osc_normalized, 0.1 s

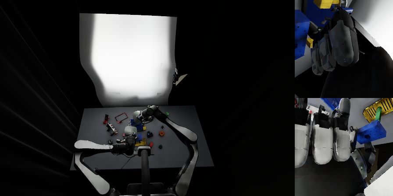R 500 -29 215, 4 -41 -91, -12 -91 40, 90, tips 25 135 74, 29 17 84, 25 75 10, 40 75 -2, 55 74 -17. L 373 74 129, 5 -49 -87, 99 12 0, 50, tips 33 -112 72, 34 -35 75, 16 -73 11, 30 -72 -4, 44 -72 -18. Camera -43 -9 1192, 62 -3 -79, -2 -100 3

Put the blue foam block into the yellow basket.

[0.000, 0.000, 0.000, 0.000, 0.000, 0.000, -1.00, 0.000, 0.000, 0.000, 0.000, 0.000, 0.000, 0.000, 0.000, 0.000, 0.000, 0.000, 0.000, 0.000, 0.000, 0.000, 0.007, -0.021, -0.001, 0.000, 0.000, 0.000, 0.94, 0.000, 0.000, 0.000, 0.000, 0.000, 0.000, 0.000, 0.000, 0.000, 0.000, 0.000, 0.000, 0.000, 0.000, 0.000]
